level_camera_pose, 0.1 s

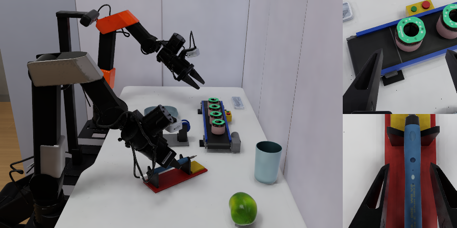R 7 525 865, 55 72 42, 59 1 -81, 39. L 112 440 1321, 76 58 -30, -37 0 -93, 63. Camera 573, 0 40 92, 100 0 0
R502631466555572542559501419039 L528610580576558470463500407063

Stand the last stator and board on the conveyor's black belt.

R501621465557571542559500419040
